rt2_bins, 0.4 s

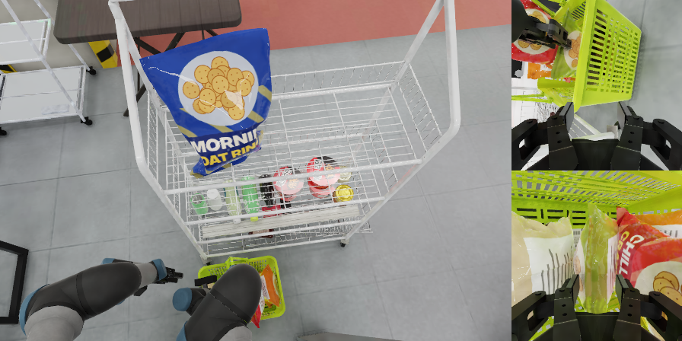R 264 94 190, 0 -50 -87, 1 -87 50, 42. L 374 300 200, -19 -82 -53, -15 56 -81, 50. Camera 152 1 1651, 42 -7 -91, -15 -99 1

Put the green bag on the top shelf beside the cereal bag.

0 128 125 129 152 128 128 127 128 128 128 128 128 128 105
